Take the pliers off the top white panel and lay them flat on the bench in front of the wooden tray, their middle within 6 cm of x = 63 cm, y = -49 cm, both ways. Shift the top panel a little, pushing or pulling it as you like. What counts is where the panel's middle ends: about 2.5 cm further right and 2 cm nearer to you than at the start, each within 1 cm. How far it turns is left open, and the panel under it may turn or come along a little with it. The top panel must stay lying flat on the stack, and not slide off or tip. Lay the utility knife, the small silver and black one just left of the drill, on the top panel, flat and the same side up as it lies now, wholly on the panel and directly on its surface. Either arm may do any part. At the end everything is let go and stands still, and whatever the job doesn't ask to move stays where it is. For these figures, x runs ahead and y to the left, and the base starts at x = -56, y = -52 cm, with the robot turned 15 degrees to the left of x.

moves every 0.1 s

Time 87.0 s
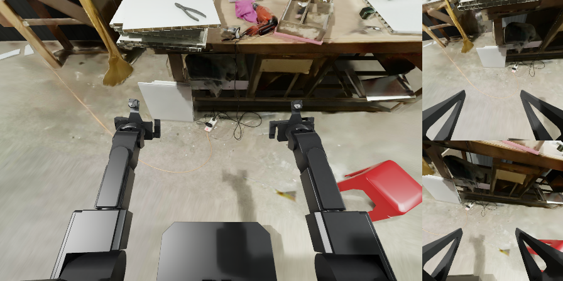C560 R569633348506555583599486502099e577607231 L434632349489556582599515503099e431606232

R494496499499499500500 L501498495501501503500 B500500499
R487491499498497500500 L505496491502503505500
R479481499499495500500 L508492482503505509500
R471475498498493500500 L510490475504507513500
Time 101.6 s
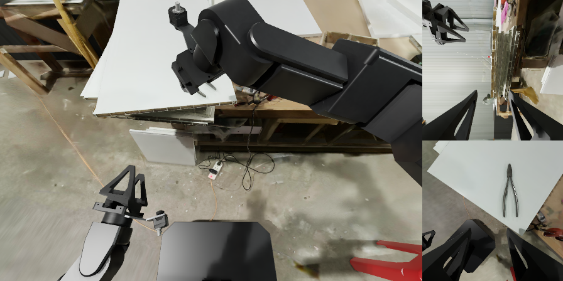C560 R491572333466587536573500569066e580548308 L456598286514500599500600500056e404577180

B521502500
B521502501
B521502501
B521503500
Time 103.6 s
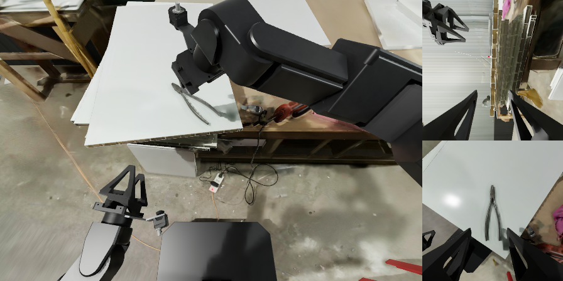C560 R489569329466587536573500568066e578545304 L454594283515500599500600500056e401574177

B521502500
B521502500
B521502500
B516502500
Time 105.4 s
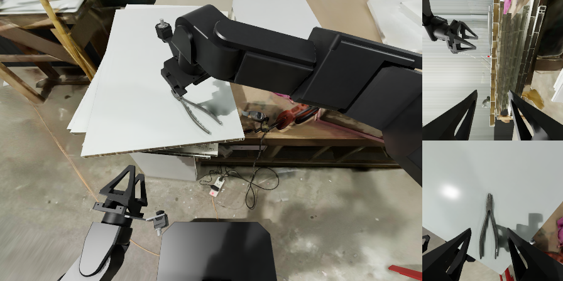C560 R484579336473593525572502570066e572540310 L456595286515500599500600500056e403574180

R499511504497501497500e494478506
R501506507500500495500
R498507505498501498500
R497510502497500498500
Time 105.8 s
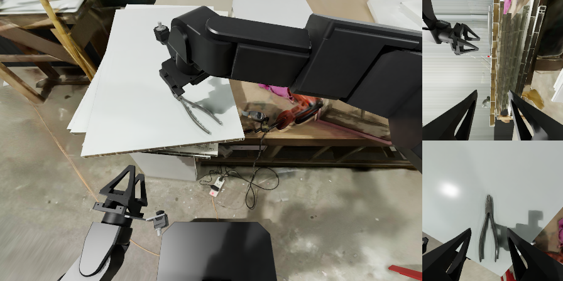C560 R483580338476594524572500570066e570534312 L456595286515500599500600500056e403574180

R498511502497500498500e492488503
R499509502e494485504
R503501506502501497500
R502500503
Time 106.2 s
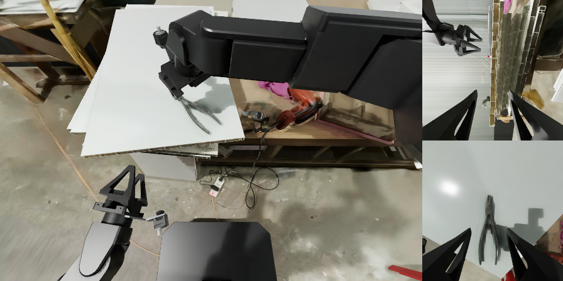C560 R483582338478595522572501570066e568531313 L456595286515500599500600500056e403574180

R500502500
R500503499
R500502500
R501503500
R501503500
R501502499
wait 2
R501509499
R501515498
R502518497
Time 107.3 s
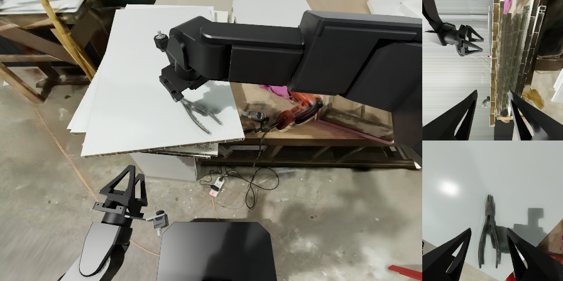C560 R482584338478595522572501570066e567531313 L456595286515500599500600500056e403574180

R503515498
R502511500e500500500
R502511500e500499500
R504510501
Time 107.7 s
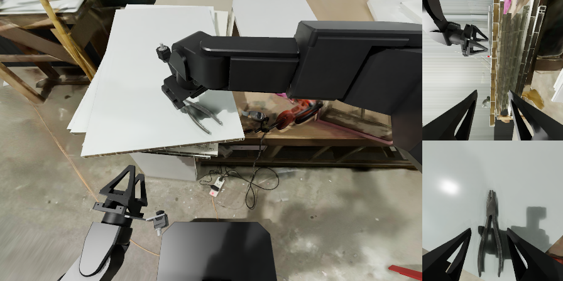C560 R482590337478595521571501570066e567533312 L456595286515500599500600500056e403574180

R503503503
R503505502
R502507501
R503509501
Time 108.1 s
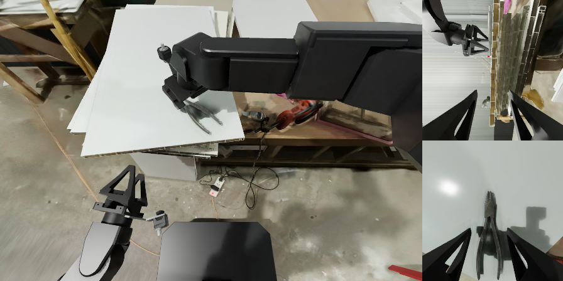C560 R483591337478595522572501570066e567533312 L456595286515500599500600500056e403574180

R502508500
R502505501
R502502501
R502502501
R501502501
R502502501
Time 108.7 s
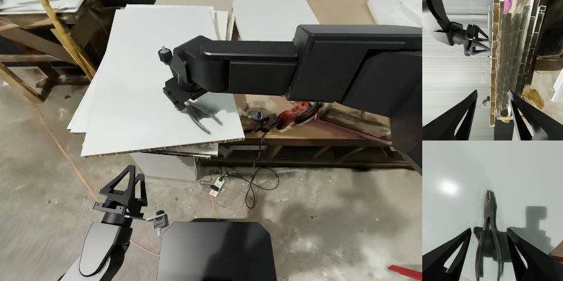C560 R483592337478595522572501570066e567534312 L456595286515500599500600500056e403574180

R502502500500500500460
R502501501500500500460
R501501500500500500460
R500500500500500500469
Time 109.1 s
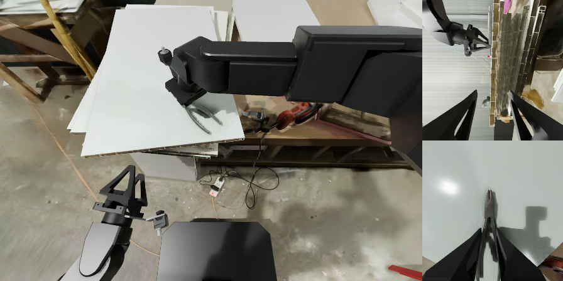C560 R483593337478595521572501570027e567534312 L456595286515500599500600500056e403574180

R500500500500500500473
R500500500500500500473
R500500500500500500473
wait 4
R501489500
R503477501
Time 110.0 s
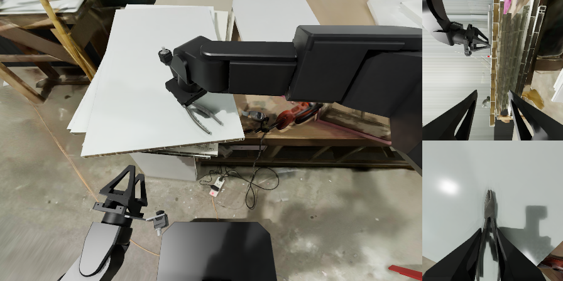C560 R483593337479595521572501570027e567534312 L456595286515500599500600500056e403574180

R515473504500497500490
R526470508502494502490
R533475511502496501490
R535484509501496501490
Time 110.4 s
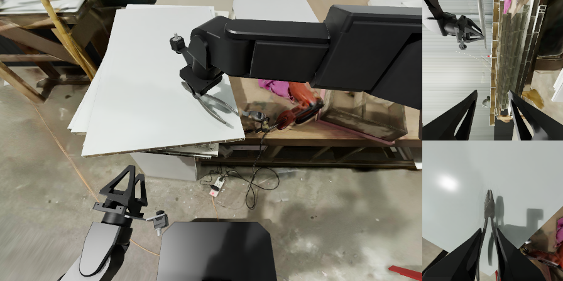C560 R493585339478596519567500574027e578529311 L456595286515500599500600500056e402574180

R532489506501493502490
R536492508501494501490
R527492508e525487493
R525490508501497501490
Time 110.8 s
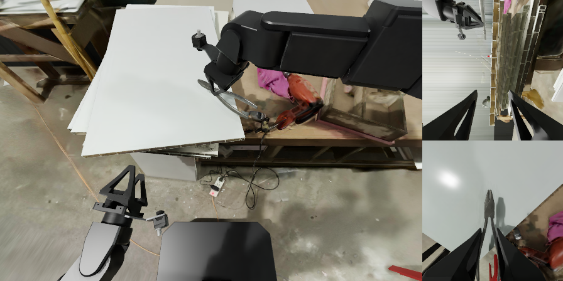C560 R505585341476596517561501579027e590526308 L456595286515500599500600500056e402574180

R529490506501492501490
R539494509501495501490
R531494510501499500490
R527493509501498500490
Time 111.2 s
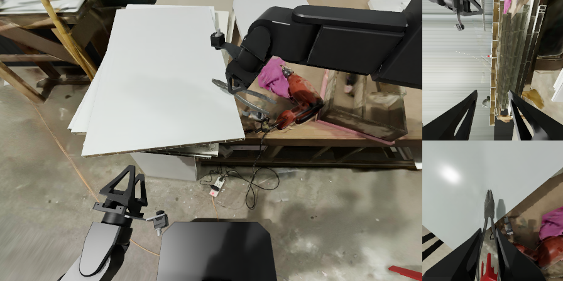C560 R517584342474596514553502585027e600523303 L456595286515500599500600500056e402574180

R528493508501494501490
R540494512502496500490
R536495515502500499490
R531495511501499500490
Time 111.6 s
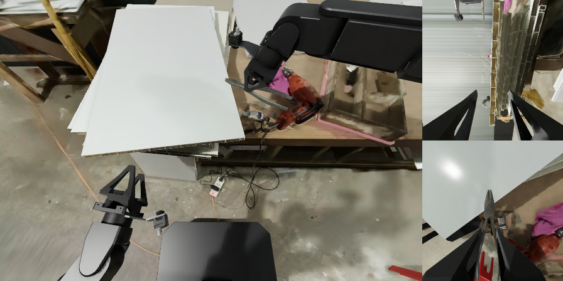C560 R528584344473595512546502589027e608521299 L456595286515500599500600500056e402574180

R531496508501495501490
R540497510501495500490
R535497512
R532498510502500499490e516501487
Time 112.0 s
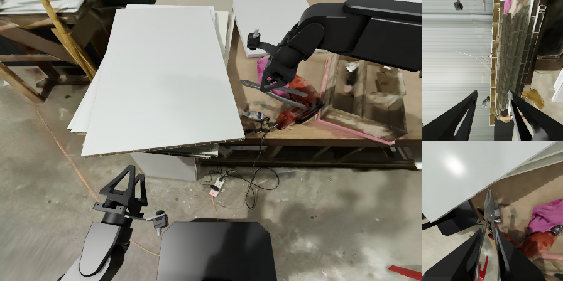C560 R540585345472596510538502593027e614520295 L456595286515500599500600500056e402574180

R531501503502495500490e517503486
R539504503501496502490
R533504505
R531504504500500500490
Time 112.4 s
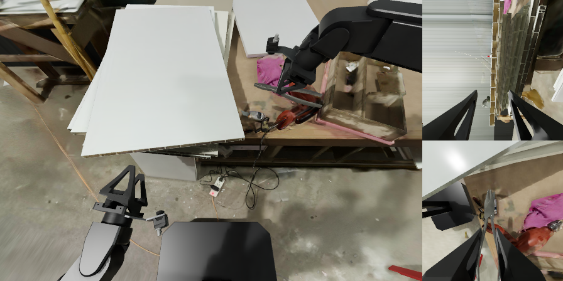C560 R551587345471595508530501595027e619521290 L456595286515500599500600500056e402574180

R529507497501496500490
R538511497501497499490
R531508498
R528510498500500500490
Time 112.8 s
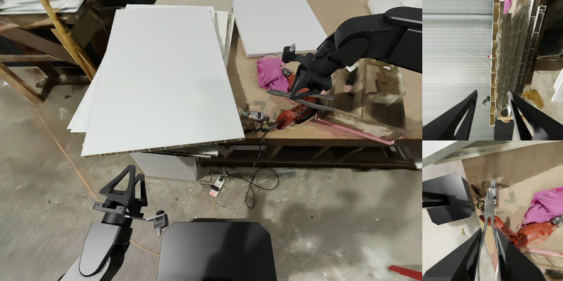C560 R562591343470595507524501597027e624521285 L456595286515500599500600500056e402574180

R527512493500496501490
R536515491499497500490
R530510496e511507487
R526508496501500500490e510507487
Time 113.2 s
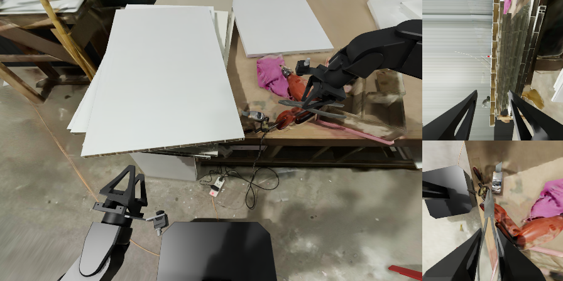C560 R572598339470595504518501598027e627523281 L456595286515500599500600500056e402574180

R520507496502497501490
R523507495500499500490
R522505498501500500490
R517503499501500501490
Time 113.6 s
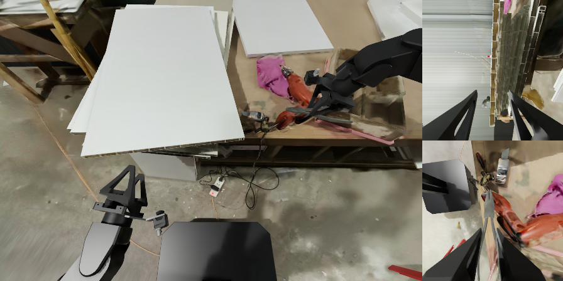C560 R579602336470595503513501599027e629525278 L456595286515500599500600500056e402574180

R514502499
R512501501501500500490
R511500500
R509499501
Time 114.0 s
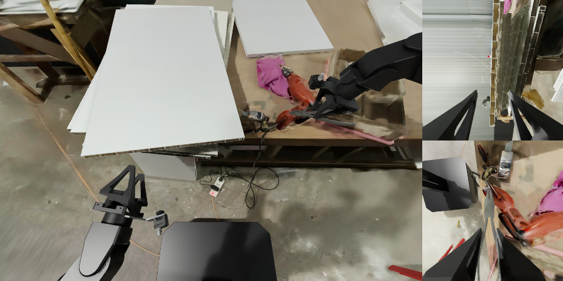C560 R582604335470595502511501599027e630525277 L456595286515500599500600500056e402574180

R510499500501500501490
R511500500
R510500501
R508498501
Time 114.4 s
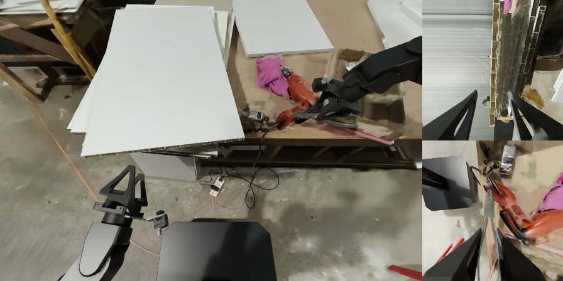C560 R584605334470595501510502600027e631526276 L456595286515500599500600500056e402574180

R505496502
R504496503
R503496503
R503496503
R503496503
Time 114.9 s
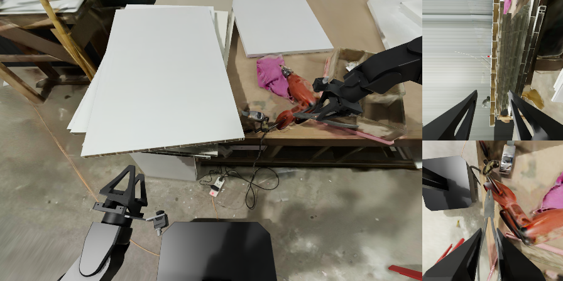C560 R584605334469595502510501599027e631526276 L456595286515500599500600500056e402574180

R503497502
R502498501
hold
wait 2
R500509497500498500490
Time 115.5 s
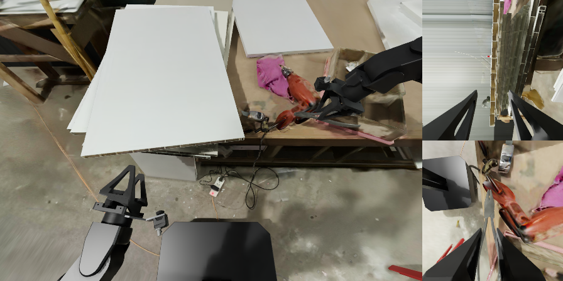C560 R585605334469595503510500599027e631526275 L456595286515500599500600500056e402574180

R501519494
R500530492499498500490
R498534492
R496525496
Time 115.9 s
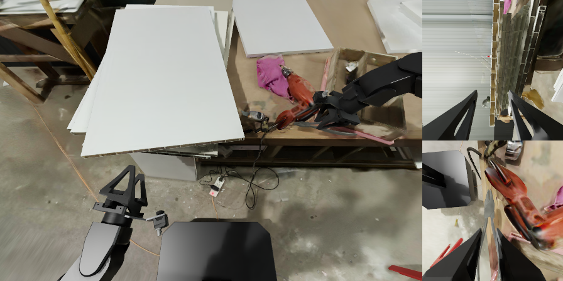C560 R588615331470595502509501600027e631530275 L456595286515500599500600500056e402574180

R491519500
R490517502
R491516502
R492514499
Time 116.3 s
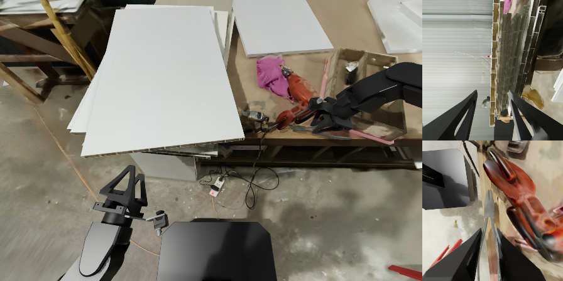C560 R588620331470595502509500600027e630533276 L456595286515500599500600500056e402574180

R492512501
R492510502
R492510501
R492510501
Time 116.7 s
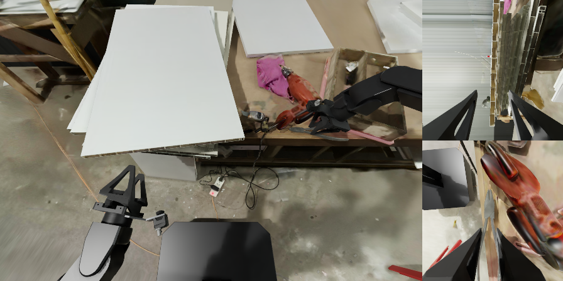C560 R588623332470595503509500600027e629534277 L456595286515500599500600500056e402574180

R492511501
R492512502
R492509500
R492506499
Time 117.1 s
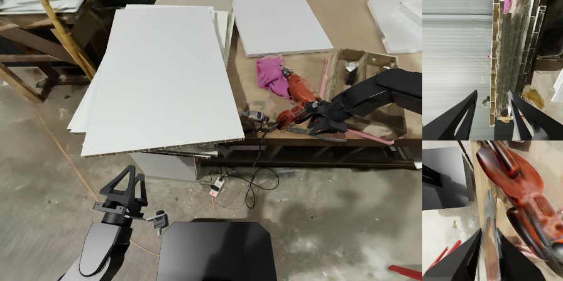C560 R588625333470595503509500600027e628535278 L456595286515500599500600500056e402574180

R492504499
R492504499
R492504499
R494503499
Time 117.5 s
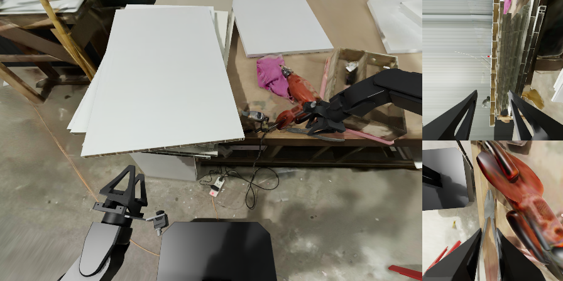C560 R586625333469595502509500600027e627536278 L456595286515500599500600500056e402574180

R496502499
R499502499
hold
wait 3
R499500500500500500530
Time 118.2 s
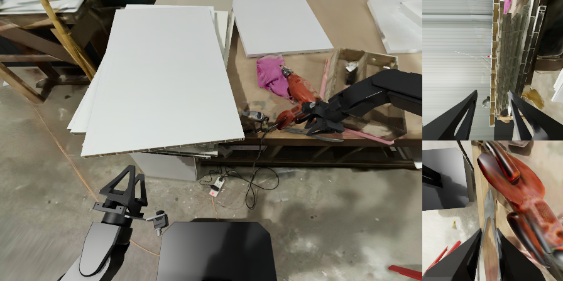C560 R586626333469595502508500600029e627536278 L456595286515500599500600500056e402574180

R499500500500500500529
R499500500500500500525
R500500499500500500506
hold
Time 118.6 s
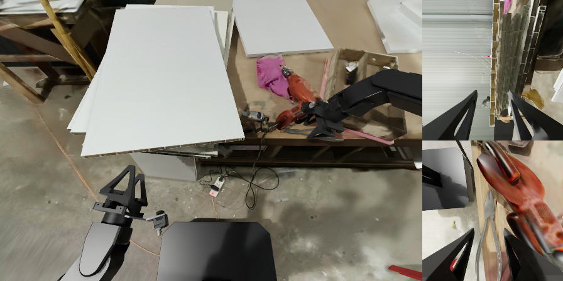C560 R586626333469595502508500600055e627536279 L456595286515500599500600500056e402574180

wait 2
R501492500
R501483500
R501470501
R503459503
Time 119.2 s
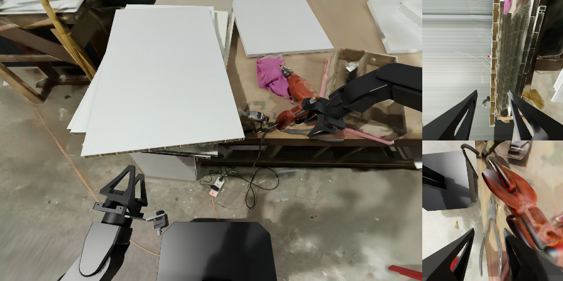C560 R584619332469595500509502600055e627534278 L456595286515500599500600500056e402574180

R493468508
R478480513503502500500
R467487512501501501500
R459492512501499502500
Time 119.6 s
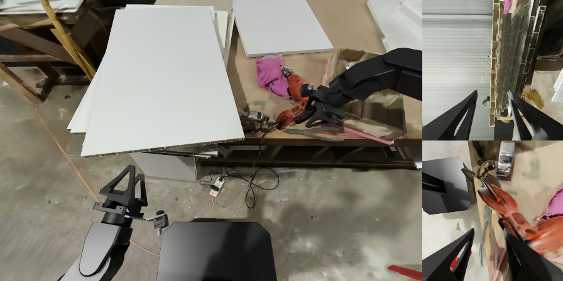C560 R580612336470595503513501599055e628531279 L456595286515500599500600500056e402574180

R460496515502500502500
R462498513501501501500
R475499508
R474498509500500501494e487510510
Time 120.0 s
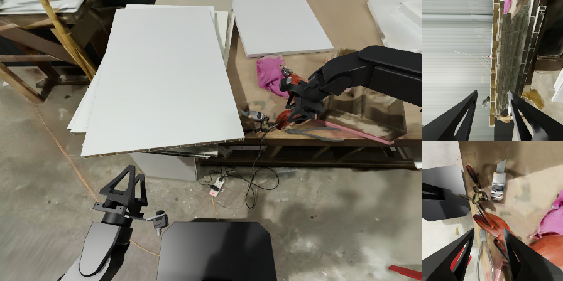C560 R565612341469595504515501599053e621534286 L456595286515500599500600500056e402574180

R471498513500502501494e485511512
R459498516501502503500
R473501509
R479501509500502501500
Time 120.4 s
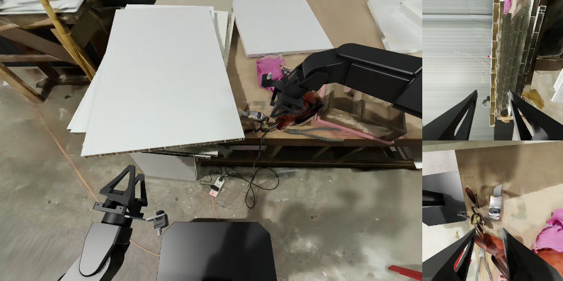C560 R552611345468594505517500599049e614537291 L456595286515500599500600500056e402574180

R481501512500504500500
R478501511
R477499509501500502500
R486499509
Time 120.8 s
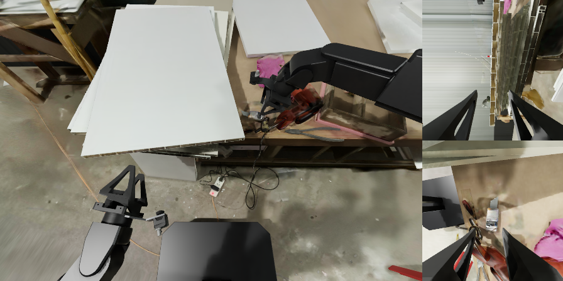C560 R544612348467594506519501598049e609538295 L456595286515500599500600500056e402574180

R492499509501503500500
R492499508
R490498505
R491498506
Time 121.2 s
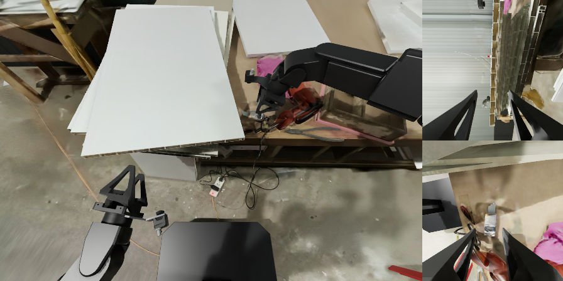C560 R542612350468594507520500598049e607539296 L456595286515500599500600500056e402574180

R493498506
R493498507500502501500
R493498506
R496498505
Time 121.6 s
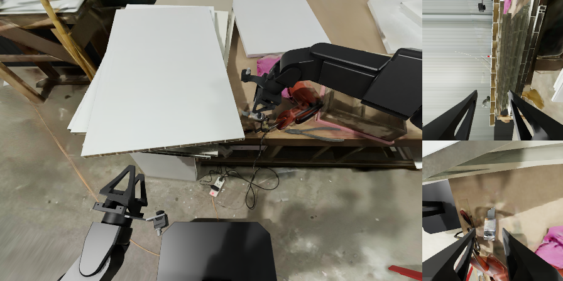C560 R539613351467594506521501598049e605540297 L456595286515500599500600500056e402574180

R499498504
R500498504
R500498504
R500498503
R500498503
R500498502
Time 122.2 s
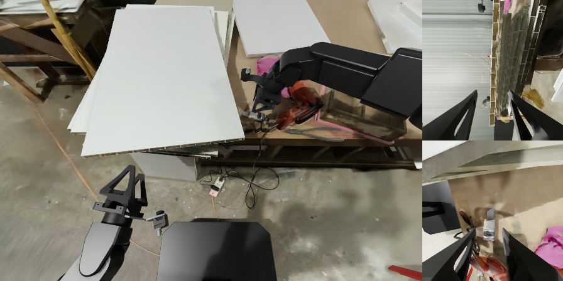C560 R539612351467594507522501598049e605540297 L456595286515500599500600500056e402574180

R500499502
hold
hold
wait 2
R499508500501502500500
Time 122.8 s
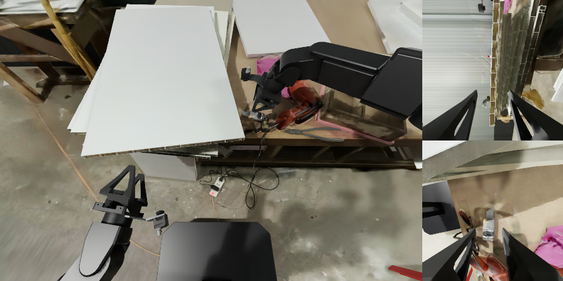C560 R539612352467594508523500597049e604540297 L456595286515500599500600500056e402574180

R499517500501504500500
R498523496
R499527493498501500500
R501522495
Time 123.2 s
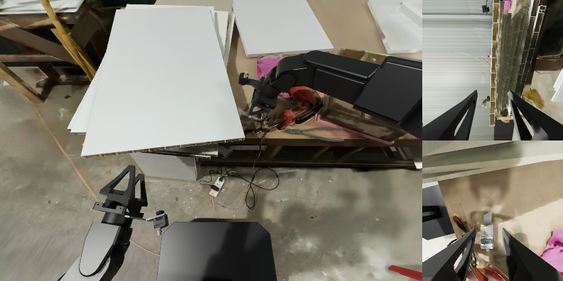C560 R538618353466594510526499597049e603543297 L456595286515500599500600500056e402574180

R503515496
R502514496
R501514496
R501515495
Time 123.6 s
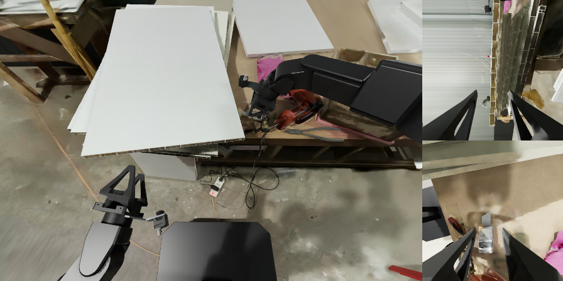C560 R538621353466593511527499596049e602544297 L456595286515500599500600500056e402574180

R502513495
R503513495
R502514495
R501516494
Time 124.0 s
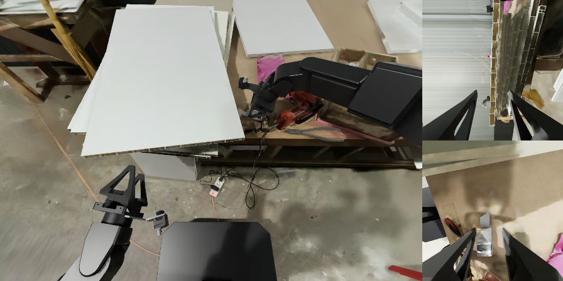C560 R538623353466593511527499596049e601545297 L456595286515500599500600500056e402574180

R501514493
R502510494
R502507495
R502507495
R502507495
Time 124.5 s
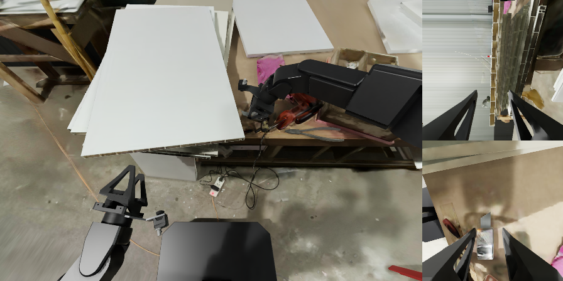C560 R538624353466594510527499596049e601546298 L456595286515500599500600500056e402574180

R502507495
R501505496499500499460
R501503498499500499460
R500501499500500500467
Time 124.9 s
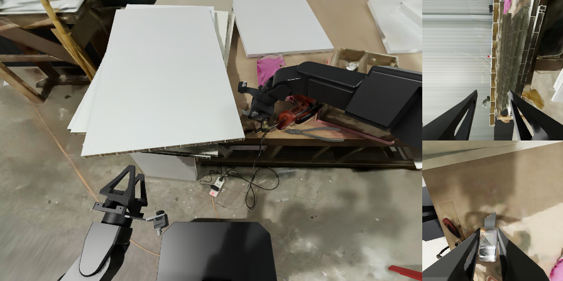C560 R538625352467594509527500596031e601546297 L456595286515500599500600500056e402575180

R500501500500500500469
R501501499500500500469
R501501499500500500469
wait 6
R500490500 L499501512
R500480500 L499502523
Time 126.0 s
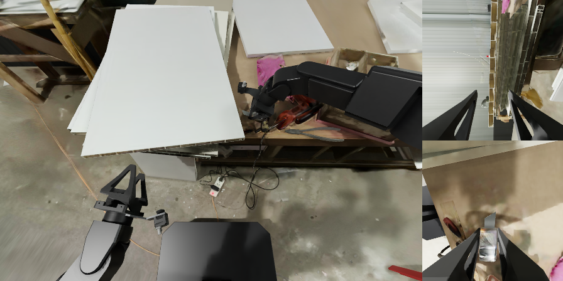C560 R538626352468594509527500596031e601546297 L456596287515502599500600498056e402575181

R500465502 L499499530
R501455506 L499500529
R501450510504501501490 L499504524
R498450509503500502490 L501503520
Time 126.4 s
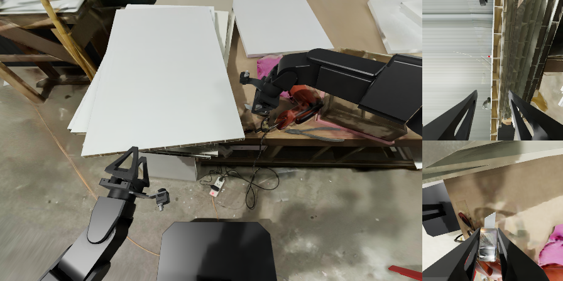C560 R538613350469595507527502596031e605541297 L455594299515499599499600501056e403581190

R498451506502499502490 L502502516
R499451507503500502490 L503503515
R500463507504500502490e509491497 L503503510
R501464506503500501490e508492497 L503503510
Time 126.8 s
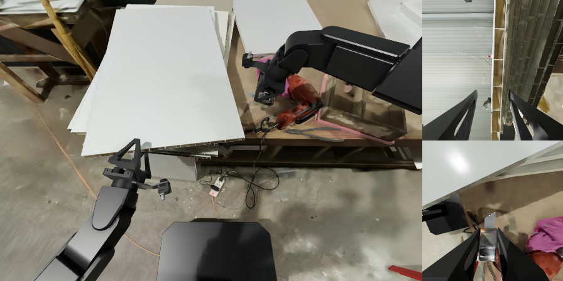C560 R538601351468595508527501596031e608536296 L456594303515499599499600501056e403583194

R500460504 L504504512
R499453504502500502490 L504502516
R500460508504500502490 L503501511
R489467505504502502490 L503502504
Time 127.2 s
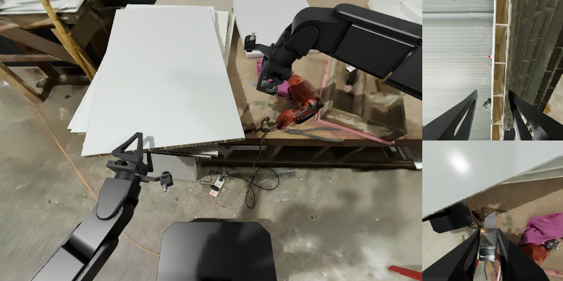C560 R537589351468595508528502596031e609532296 L456594308515499599499600501056e404585198

R479472498502503501490 L502504500
R472470495502500502490 L502504500
R463476496503500502490 L502504500
R456486495503501502490 L502504501
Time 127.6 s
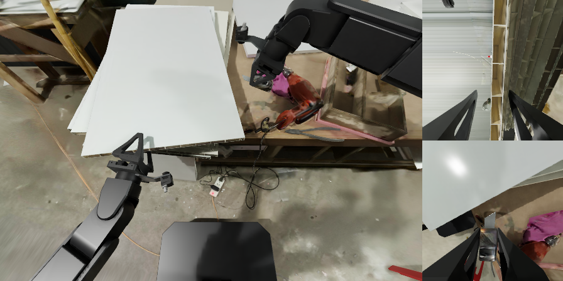C560 R532584350470595510535502594031e607531298 L456595308515499599499600501056e404585198

R453494490502500502490 L502502501
R469495492e485495510
R472498492501500501490e485494510
R470497495501503499490
